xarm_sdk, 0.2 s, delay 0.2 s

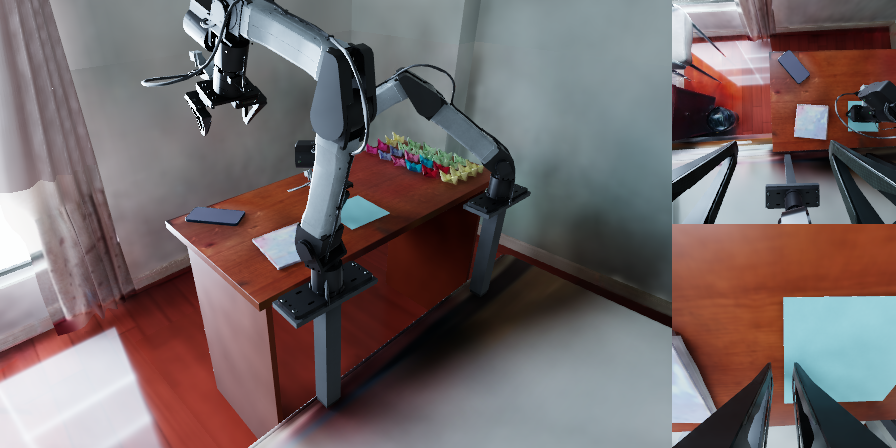R 315 28 25, -1 -1 -100, -3 -100 1, 23. L 277 349 368, 44 -3 -90, 0 -100 3, 95. Camera -544 744 657, 66 -55 -52, -64 -76 0
right.set_servo_cartesian([315.5, 28.5, 24.8, 179.5, 0.7, -1.7])
right.set_gripper_position(200)
left.set_servo_cartesian([276.9, 349.1, 368.5, 178.1, -26.3, 0.9])
left.set_gripper_position(826)

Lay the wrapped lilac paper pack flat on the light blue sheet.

right.set_servo_cartesian([310.4, 40.1, 50.5, 181.8, 0.7, -2.2])
right.set_gripper_position(263)
left.set_servo_cartesian([281.9, 333.2, 302.9, 172.9, -21.1, 0.1])
left.set_gripper_position(742)
